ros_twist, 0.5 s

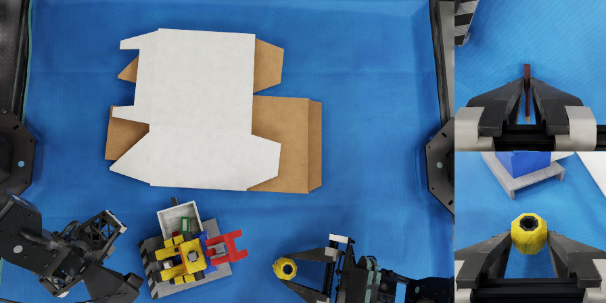R -188 -107 41, 18 90 -40, 98 -19 0, 35. L -159 241 22, -2 -3 -100, -76 66 -1, 5. Camera -129 24 789, 20 -2 -98, 1 -100 2

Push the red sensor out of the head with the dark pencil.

right_twist: {linear: {x: -0.002, y: 0.001, z: 0.001}, angular: {x: 0.00, y: 0.00, z: 0.01}}
right_gripper: {position: 0.000}
left_twist: {linear: {x: 0.000, y: 0.000, z: -0.011}, angular: {x: 0.00, y: 0.00, z: 0.00}}
left_gripper: {position: 0.000}
